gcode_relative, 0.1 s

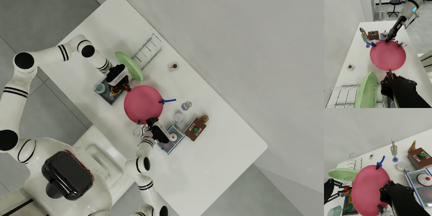R 381 -73 122, 53 24 -81, -12 -93 -35, 4. L 397 144 148, 1 -49 -87, -100 4 -3, 12. Camera 368 -105 1354, 6 4 -100, 68 -73 1

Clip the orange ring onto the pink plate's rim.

T1 G91 G1 X0.0 Y0.0 Z0.0 A0.0 B0.0 C0.0 S0.0
T2 G91 G1 X-0.1 Y-1.7 Z0.3 A0.0 B0.0 C0.0 S0.0
